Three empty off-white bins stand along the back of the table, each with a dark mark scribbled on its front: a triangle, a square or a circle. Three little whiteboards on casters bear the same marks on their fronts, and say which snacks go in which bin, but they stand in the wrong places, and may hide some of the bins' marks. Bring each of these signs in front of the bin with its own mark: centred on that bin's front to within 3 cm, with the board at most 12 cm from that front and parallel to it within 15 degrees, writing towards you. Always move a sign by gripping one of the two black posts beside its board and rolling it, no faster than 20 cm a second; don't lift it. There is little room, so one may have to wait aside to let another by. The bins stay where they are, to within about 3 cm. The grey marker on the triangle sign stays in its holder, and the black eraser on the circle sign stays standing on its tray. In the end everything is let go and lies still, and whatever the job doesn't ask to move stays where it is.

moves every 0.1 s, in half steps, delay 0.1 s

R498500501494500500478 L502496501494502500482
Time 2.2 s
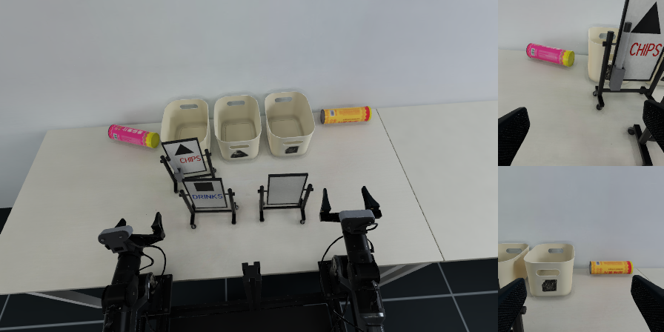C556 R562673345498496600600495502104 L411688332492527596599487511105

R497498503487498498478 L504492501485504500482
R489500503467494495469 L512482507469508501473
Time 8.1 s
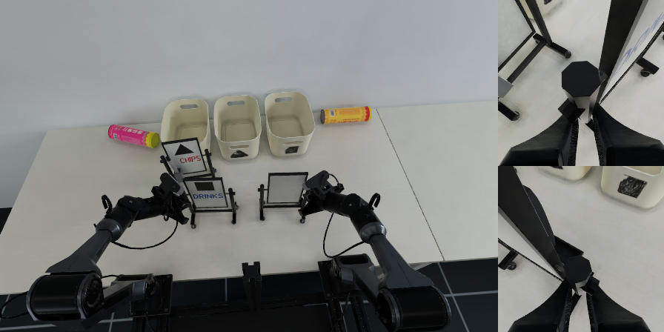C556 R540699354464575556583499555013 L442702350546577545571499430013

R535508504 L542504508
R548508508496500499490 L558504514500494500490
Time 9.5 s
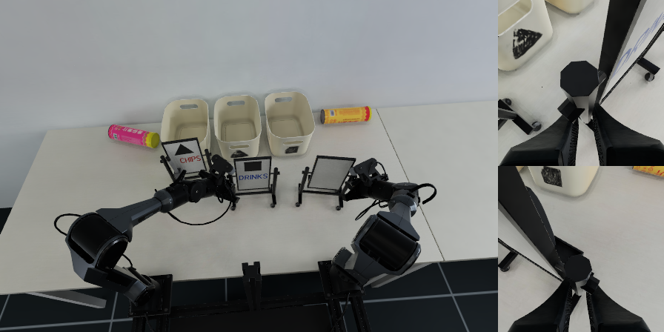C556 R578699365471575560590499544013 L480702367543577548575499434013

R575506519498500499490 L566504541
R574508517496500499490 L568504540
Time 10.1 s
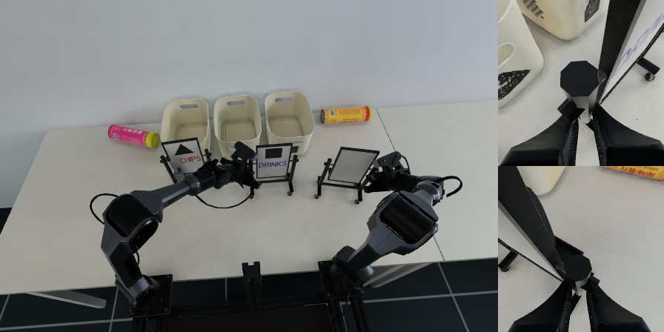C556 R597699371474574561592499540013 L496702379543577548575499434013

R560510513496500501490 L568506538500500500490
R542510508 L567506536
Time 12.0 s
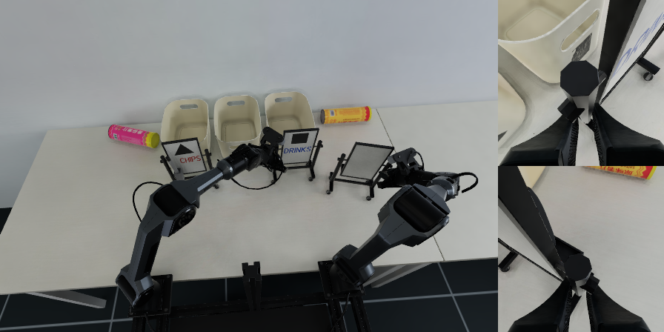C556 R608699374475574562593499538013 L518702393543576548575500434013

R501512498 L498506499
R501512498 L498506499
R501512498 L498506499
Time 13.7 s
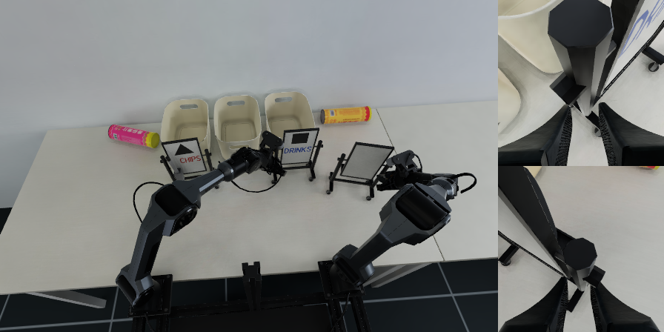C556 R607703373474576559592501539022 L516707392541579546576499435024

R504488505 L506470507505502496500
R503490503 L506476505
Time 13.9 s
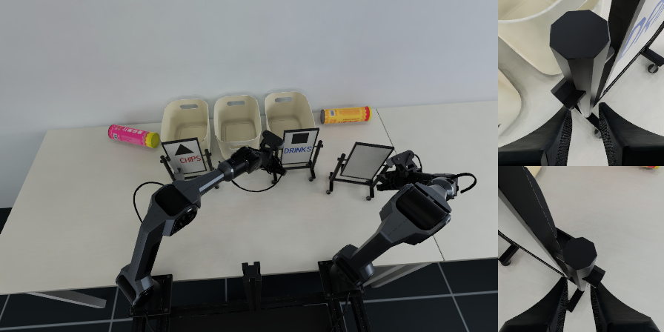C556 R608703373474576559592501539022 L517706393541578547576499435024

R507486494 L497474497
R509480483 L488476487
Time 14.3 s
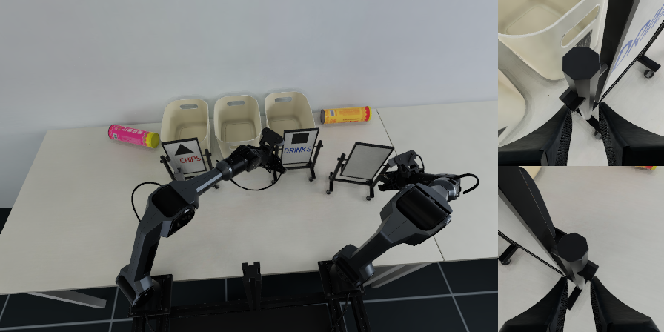C556 R609701372474576560592501538022 L516702392542577548576499435024

R516462426486534496500 L409476446489492503500
R502474429479548498500 L383480445484488503500
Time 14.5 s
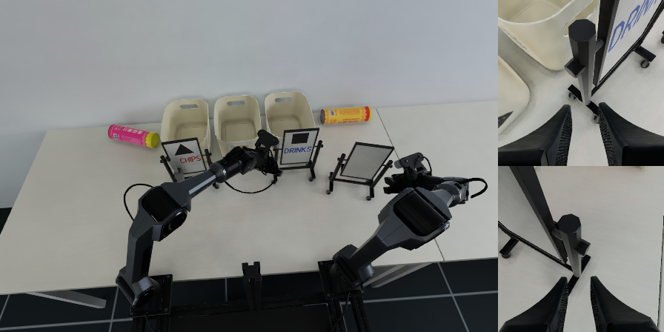C556 R612698367479577560594499533022 L511699387541578547576499435024

R473488445471556500500 L365486447480484502500
R457494461469560501500 L357494442478482502500
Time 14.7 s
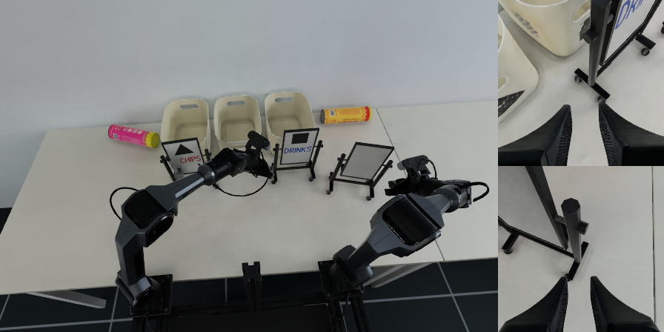C556 R611695361487581557598501521022 L502696382539580546578498437024

R435494480473556500500 L358498438480482502500
R426492491476552497500 L360498438483480499500
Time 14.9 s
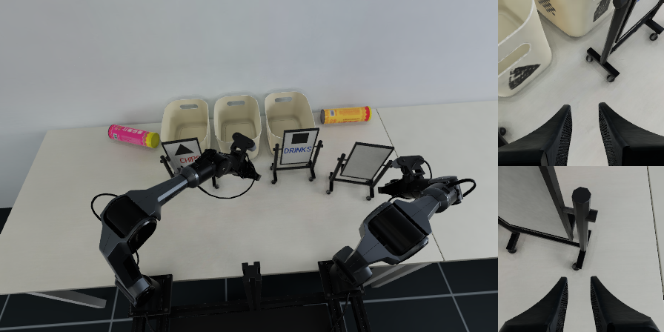C556 R606695358495586550600503506022 L490694378536582543581495441024

R421492501484548494500 L359500442487480498500
R423492506489546493500 L359500448491482497500
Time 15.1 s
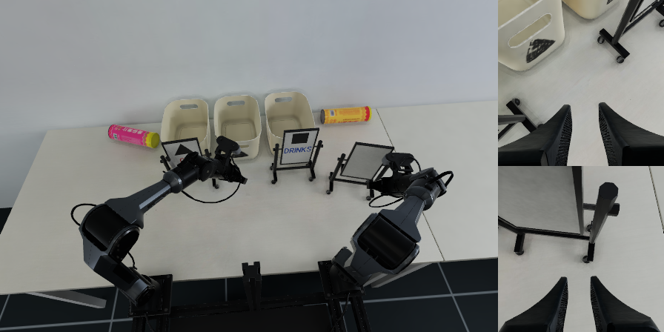C556 R599694358501590544600502493022 L478693373534584542584493446024

R428492509498544492500 L357504455493486498500
R433492512502544493500 L356506458496488499500
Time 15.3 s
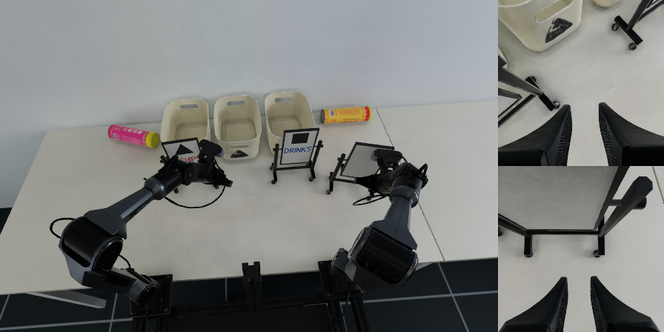C556 R592693359508592539598500482022 L466692369533584543586492450024

R438496515508544493500 L357510461499494498500
R441496518511544495500 L356512466501498498500
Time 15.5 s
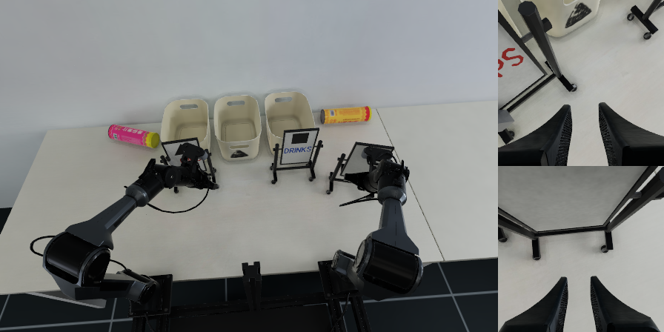C556 R586693359514592537596497471022 L454692366531584544588491453024

R442500522515546495500 L358516480506506500500
R441500526517546495500 L362518493509510502500
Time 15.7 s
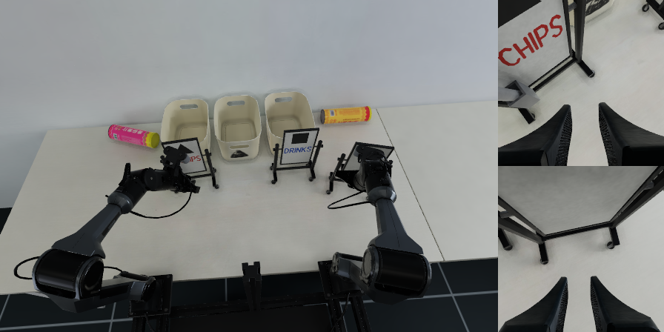C556 R580693361520591537591496460022 L441692364531584545589492454024

R440508530515550493504 L373520523513518502500
R441514534514554492500 L383520548516524499500
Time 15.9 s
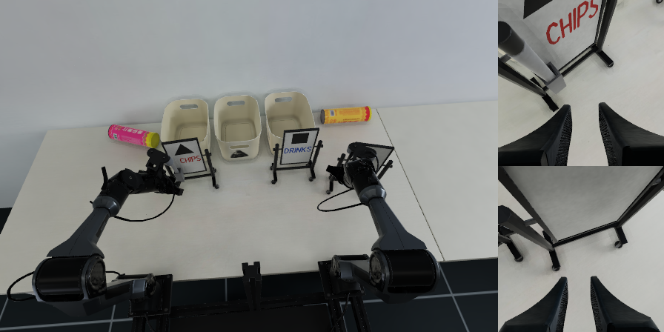C556 R574693364526589538586497449022 L429693365531582548587495452024

R447510547519558486500 L417522556516522497500
R453506558523560480500 L448516557515518495500
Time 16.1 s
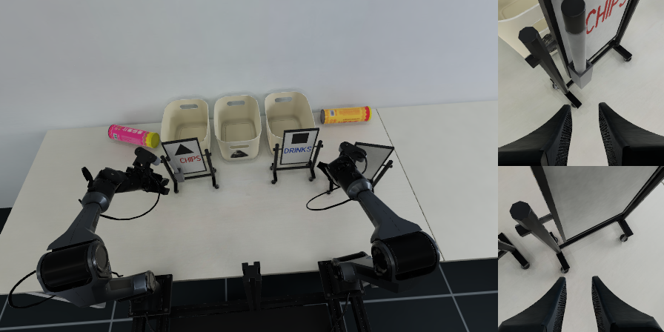C556 R569695367534587536577496437024 L419694369533580549584498446024

R470504555521550481500 L479510535508510493500
R486502544518538484500 L496508516502504493500
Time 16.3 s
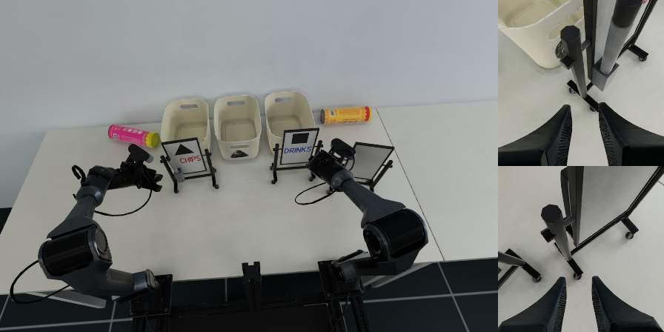C556 R564696372544583535566497425024 L414695373535578552582502442024

R499500525511520488500 L503506503498502492500
R503498511506510492500 L502506499498500492500
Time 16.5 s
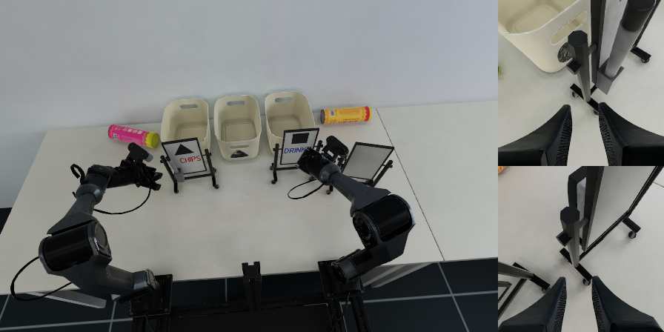C556 R563696375549580534559498420025 L414695375536577552581502441024

R503496503503504495500 L502508499498498492500
R502496501 L502508499498498494500
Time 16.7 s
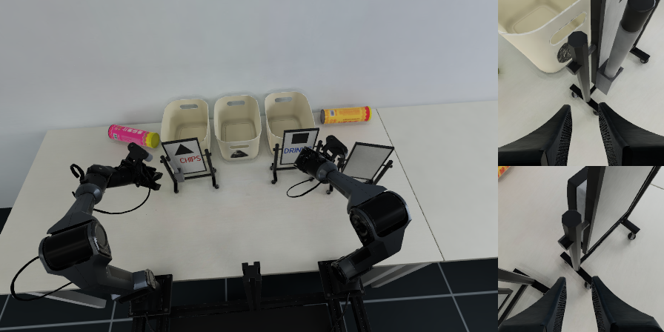C556 R563697376552578534556498417025 L414695375537577552581502441024

R502496501 L504508499
R502498501 L503506497
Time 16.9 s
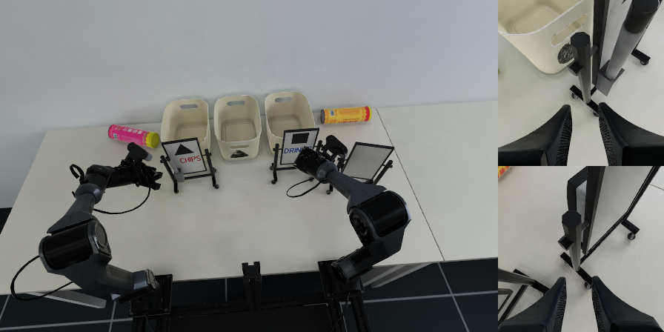C556 R563696376553578534556498417025 L414695375537576553581501441024

L501506496
L501504496
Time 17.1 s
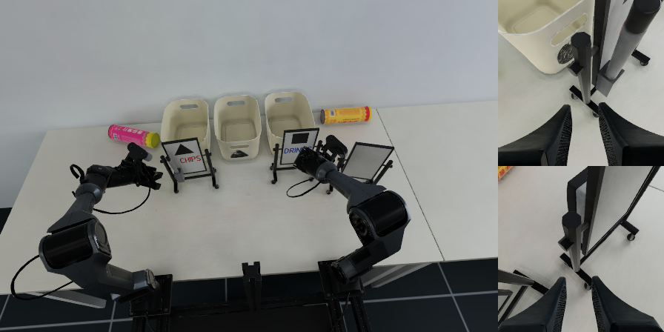C556 R563696376553578534556498417025 L414695375538576553581500441024

L501504498
hold
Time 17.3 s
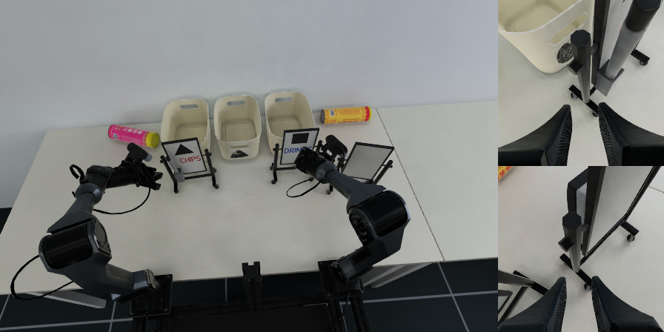C556 R564696376554577534556498417025 L414696375538576552581500442024

hold
hold
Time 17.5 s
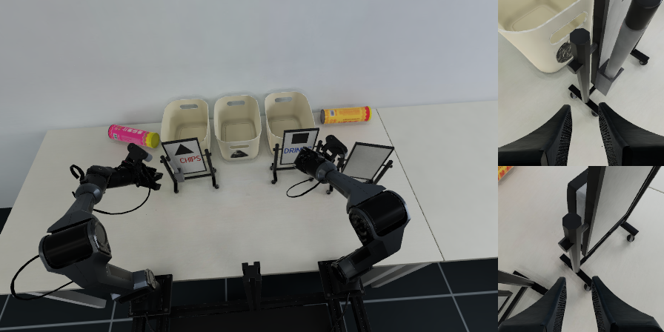C556 R564696376554577534556498417025 L414696375538576552581499442024

hold
R509504508 L507506508
R515510516 L514510519
R521514523 L519516530
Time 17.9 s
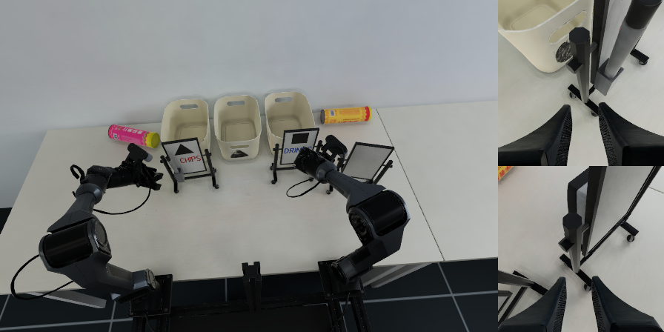C556 R564696376554577534556497417025 L415697375539576551581498441024

R526518530 L522516537
R525518528 L516512541
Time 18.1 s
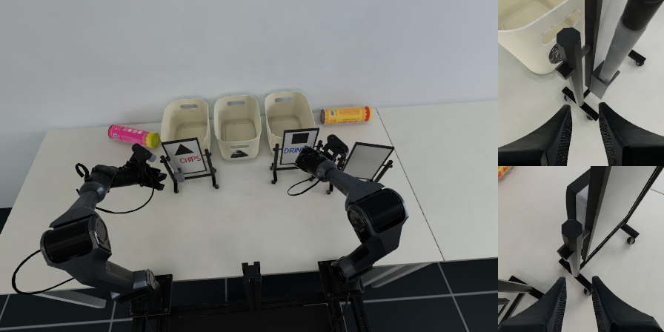C556 R566698378555577533555497416025 L418699376540577550580497440024

R525518526 L514506540505496503500
R519514521 L508502535505496503500
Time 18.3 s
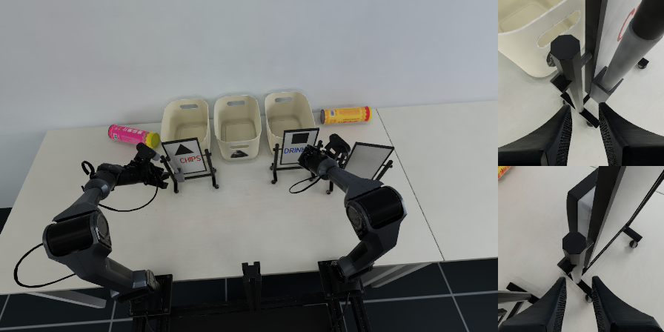C556 R568699380555577533554497416025 L419701378540577550580497440024

R515512516 L507500531
R509508510501496502488 L502496522505498503488
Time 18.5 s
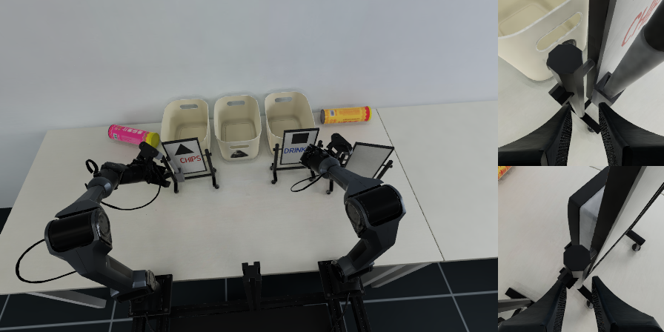C556 R570700381554577533554498416025 L420702380540577550580497441024

R504504507501496502488 L501494516502498501488
R501504504501496502494 L498492513502498501494
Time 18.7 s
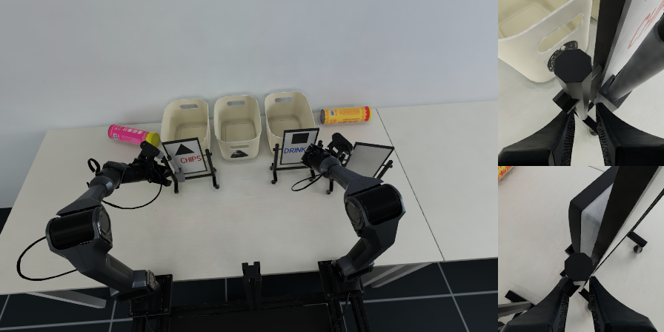C556 R570701382554577534555498416017 L420702381539577551581498441017

R501504502 L500492513
R501504502 L499492511
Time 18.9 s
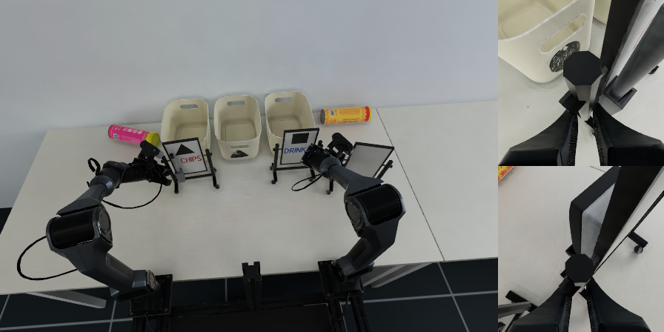C556 R570701382554577534555498416014 L420702382539577551581498442014

R501504502 L498492509
R502504499498498501486 L498494507502498501486
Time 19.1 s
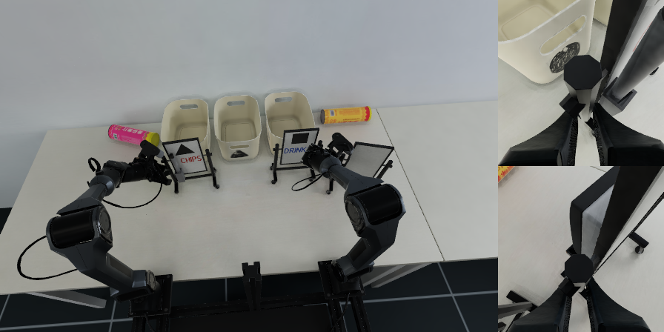C556 R570701382554577534555499417014 L420702382539577551581498442014

R502502499498498501486 L497496505502498501486
R501502498498498501488 L499496504502500501487
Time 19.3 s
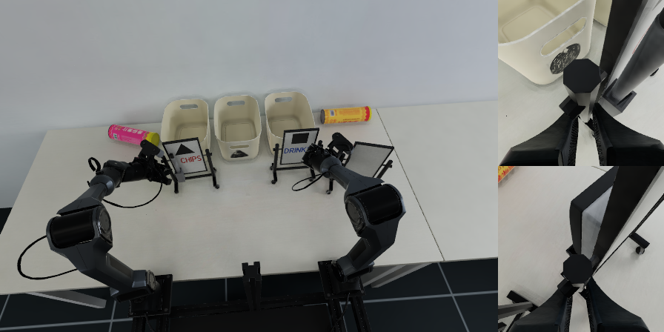C556 R570701382553577534556499417013 L421702382539577551581498442013

R501502498498498501488 L501496502502500501487
R501502496498500501488 L499496502501500502487
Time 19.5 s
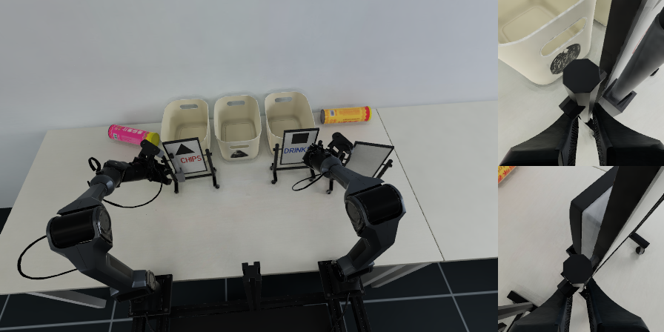C556 R571701383553577535556499417013 L421702382539577551581498442013

R499502496
R499502496
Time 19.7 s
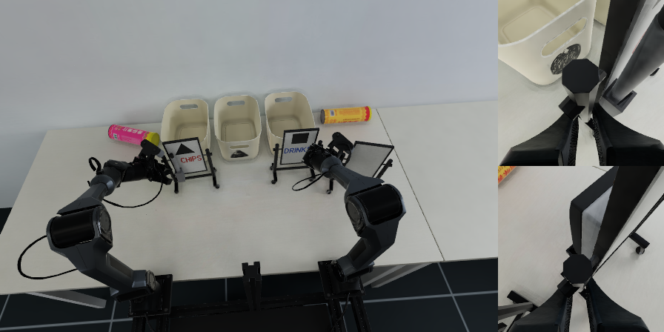C556 R571701383553577535556499417013 L421702383538577551581499442013

R501502496
hold
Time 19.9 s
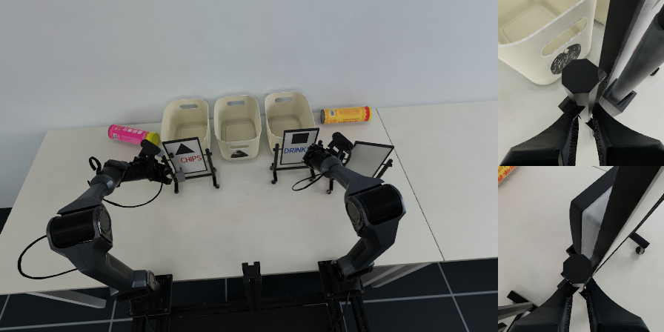C556 R571701383553577535556499417013 L421702383538577551581499442013

hold
hold
hold
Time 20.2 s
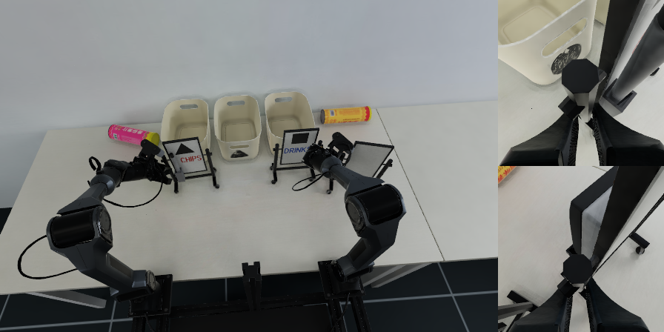C556 R571701383553577535557499418013 L420702383538577551581499442013

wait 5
R498504492500498500490
R496508487499494498490
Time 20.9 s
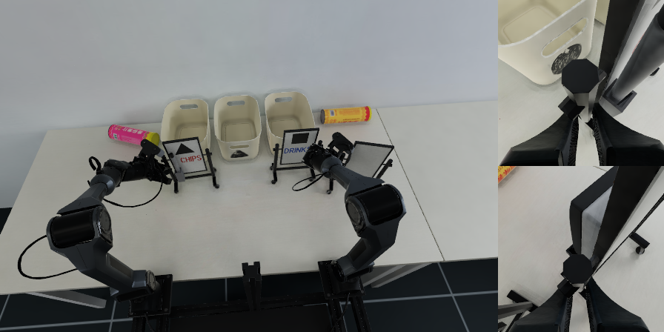C556 R571701383553577535557498418013 L420702383538577551581499442013

R489508470500484500490
R485508457500474500490
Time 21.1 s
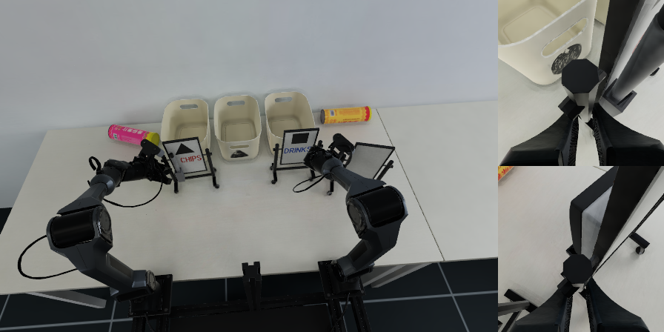C556 R571701381552577535558498418013 L420702383538577551581499442013

R476508440499462498490
R467508433499456498490
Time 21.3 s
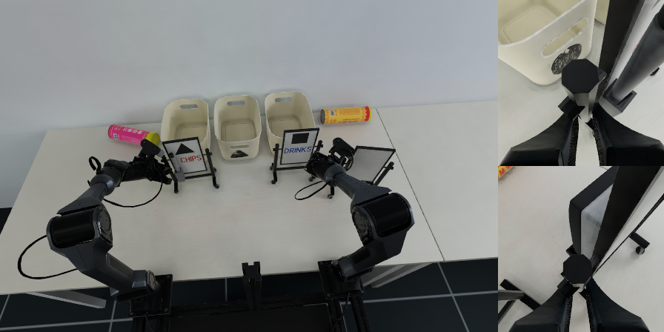C556 R570701376550577539563499423013 L420702383538577551581499442013

R459508427500452500490
R455508426500450500490
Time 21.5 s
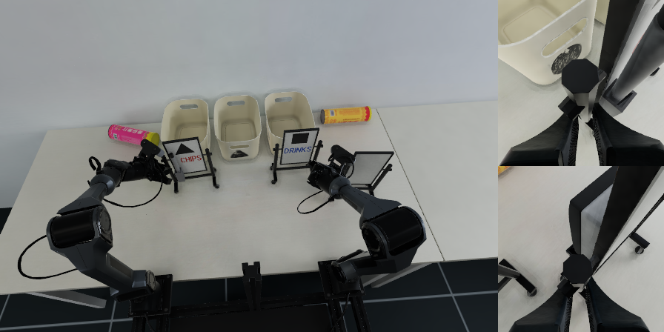C556 R568701370545577545572499431013 L420702383538577551581499442013

R450508429500448500490
R443508434500448500490
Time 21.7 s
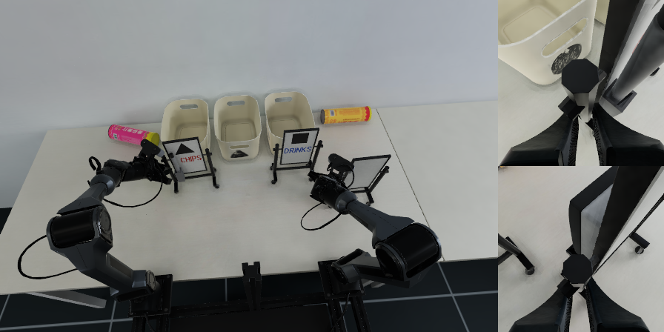C556 R565701363539577551580498441013 L420702383538577551581499442013

R439508437498448501490
R435508436498450501490
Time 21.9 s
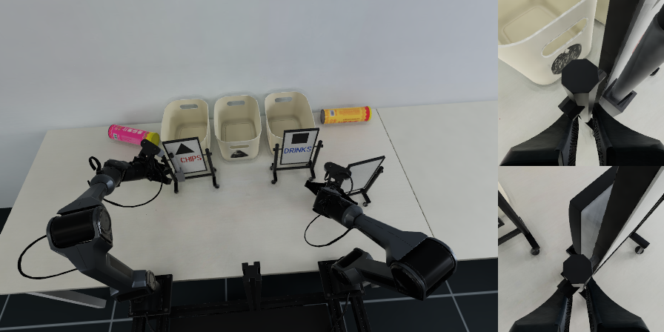C556 R561701358531577556589498454013 L420702383538577551581499442013

R435508436498452501490
R441508436498454501490
